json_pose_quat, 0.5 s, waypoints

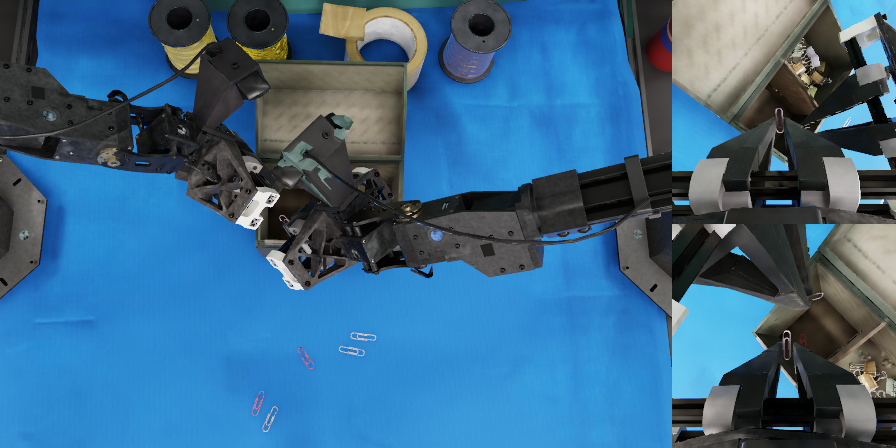R -2 46 101, 22 58 -78, 74 -63 -25, 6. L 41 71 124, 3 -62 -78, -72 -56 42, 6. Camera -159 11 781, 23 -2 -97, 1 -100 2
{"right": {"position": [-0.002, 0.046, 0.101], "rotation": [0.237, -0.873, -0.361, -0.226], "gripper": 0.006}, "left": {"position": [0.041, 0.071, 0.124], "rotation": [0.299, 0.872, -0.363, 0.140], "gripper": 0.006}}

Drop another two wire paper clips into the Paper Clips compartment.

{"right": {"position": [0.004, 0.048, 0.102], "rotation": [0.240, -0.873, -0.358, -0.228], "gripper": 0.000}, "left": {"position": [0.044, 0.070, 0.123], "rotation": [0.299, 0.871, -0.363, 0.143], "gripper": 0.000}}
